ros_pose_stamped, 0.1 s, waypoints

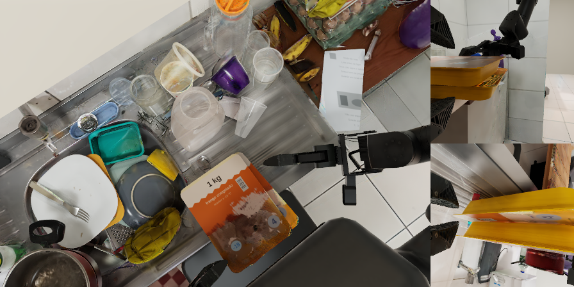R 245 -152 55, 50 83 -24, 0 28 96, 21. L 114 76 74, 15 -97 -20, -4 20 -98, 70. Camera 217 30 970, 15 -11 -98, -57 -82 0
right_pose: {position: {x: 0.2446, y: -0.1519, z: 0.0549}, orientation: {x: 0.153, y: 0.772, z: 0.581, w: 0.207}}
right_gripper: {position: 0.0205}
left_pose: {position: {x: 0.1140, y: 0.0764, z: 0.0740}, orientation: {x: -0.062, y: 0.773, z: -0.630, w: 0.047}}
left_gripper: {position: 0.0699}

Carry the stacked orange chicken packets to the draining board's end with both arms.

right_pose: {position: {x: 0.2528, y: -0.1426, z: 0.0504}, orientation: {x: 0.155, y: 0.773, z: 0.580, w: 0.205}}
right_gripper: {position: 0.0208}
left_pose: {position: {x: 0.1163, y: 0.0664, z: 0.0693}, orientation: {x: -0.066, y: 0.773, z: -0.630, w: 0.045}}
left_gripper: {position: 0.0692}
